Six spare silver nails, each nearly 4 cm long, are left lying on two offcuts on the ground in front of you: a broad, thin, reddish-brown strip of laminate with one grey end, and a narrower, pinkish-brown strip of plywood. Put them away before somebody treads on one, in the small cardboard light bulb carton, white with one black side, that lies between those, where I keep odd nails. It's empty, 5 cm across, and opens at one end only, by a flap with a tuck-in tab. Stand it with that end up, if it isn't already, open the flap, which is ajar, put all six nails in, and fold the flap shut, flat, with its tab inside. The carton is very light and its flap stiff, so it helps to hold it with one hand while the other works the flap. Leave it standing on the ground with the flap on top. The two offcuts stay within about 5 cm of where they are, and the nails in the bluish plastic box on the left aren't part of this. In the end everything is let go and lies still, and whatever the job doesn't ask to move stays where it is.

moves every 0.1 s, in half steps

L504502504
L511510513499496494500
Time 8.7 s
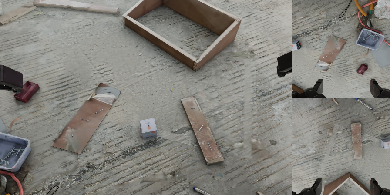C551 R581585338496587549400499494088 L429587326493587548400498490087

L523520529499490488500
L539534549499484478500
L554550569498476470500
L568566587495470459500
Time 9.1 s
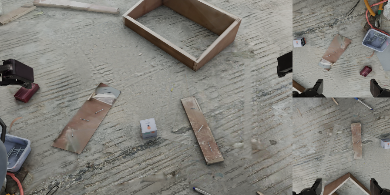C551 R581585338496587549400499494088 L433590331498588547401505485087

L581584600493464453500
L594600612490458444500
L603616617487452438500
L611630620482448433500
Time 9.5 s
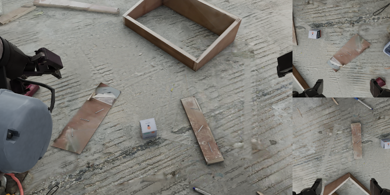C551 R581585338496587549400499494088 L443601344509589545409526468087

L615642616478444429500
L618654611472440426500
L619664603469438424500
L618670590463438423500
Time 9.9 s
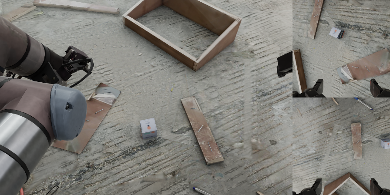C551 R581585338496587549400499494088 L456617356524588541427544447087

L614674576459438423500
L610674559455438422500
L604672540451440424500
L596668523446442427500
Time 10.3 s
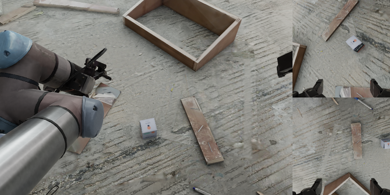C551 R581585338496587549400499494088 L471640366545583534465551422087

L590660509444444429500
L581652493441448435500
L573640480443452439500
L564626471442456443500
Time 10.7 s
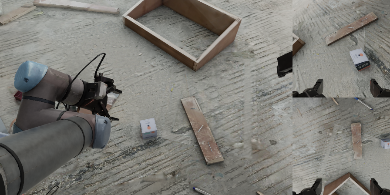C551 R581585338496587549400499494088 L482659366561575527497536407087

L555612464446462447500
L547596459449466454500
L539582458454472460500
L531566461460478467500
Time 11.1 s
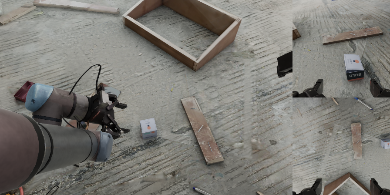C551 R581585338496587549400499494088 L488671362571567521516514402087

L522552466467482474500
L515536474476488481500
L510524483485492488500
L505514491491496493500
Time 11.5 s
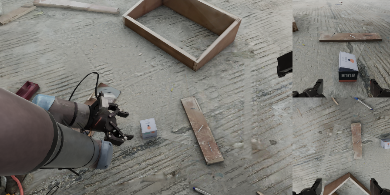C551 R581585338496587549400499494088 L490676359576562518522501403087

L503506494
L500504498
hold
hold
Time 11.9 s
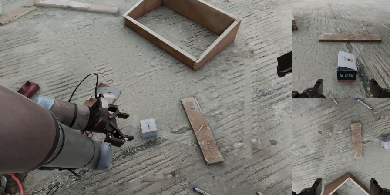C551 R581585338496587549400499494088 L490677358577562518523499403087

hold
hold
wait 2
R500500500500500500460 L510506501502500500483
R500500500500500500460 L520512500502498500483
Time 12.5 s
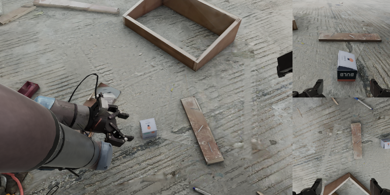C551 R581585338496587549400499494088 L490677358577562518523499403087

R500500500500500500460 L526518501502498500483
L530522500
R500500500500500500460 L530522500
R500500500500500500460 L528522499
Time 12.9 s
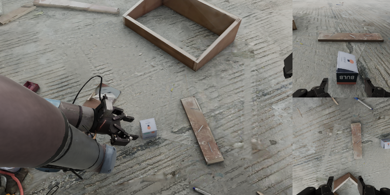C551 R581585338496587549400499494047 L493679359577561519524500403071

R500500500500500500465 L524518499
R500500500500500500465 L522516501500498500492
R500500500500500500473 L520516502500498500492
R500500500500500500487 L520514502500498500492
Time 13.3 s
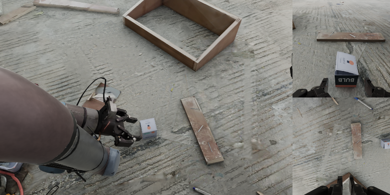C551 R581585338496587549400499494014 L496681359577561519524500403067

L518514502
L516512502
L516512504
L514510504
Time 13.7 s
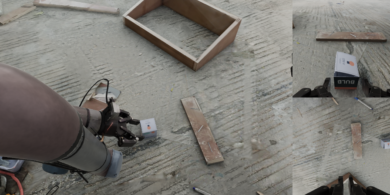C551 R581585338496587549400499494012 L498683359576561520525500403063

L512510503
L512508503
L510508501
L510508501
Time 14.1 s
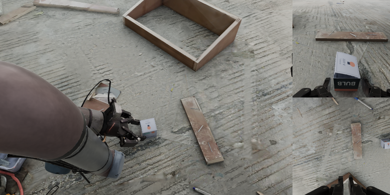C551 R581585338496587549400499494012 L499684359576561520525500403063

L508506501
L508506501
L508506501
L508506501
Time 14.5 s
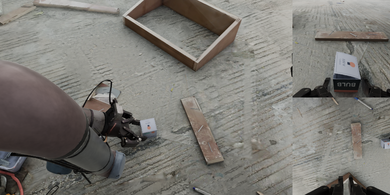C551 R581585338496587549400499494012 L500685359576561520525500403063

L508506503
L506504503
L506504503
L506504501
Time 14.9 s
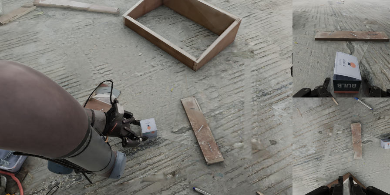C551 R581585338496587549400499494012 L501685360576561520525500403063

L506504501
L508506501
L506504501
L504504500500500500460
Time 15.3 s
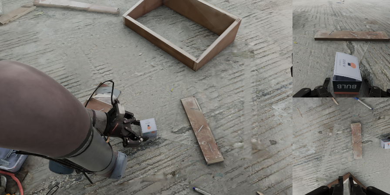C551 R581585338496587549400499494012 L501686360576561520525500403063

L502502500500500500460
L502500500500500500460
hold
L502500500500500500460
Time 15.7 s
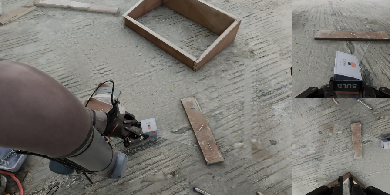C551 R581585338496587549400499494012 L502686360576561520525500403045

L502500500500500500460
L500500500500500500460
L500500500500500500460
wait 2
R500502502
R497508510499502506500
R493516521497506512500
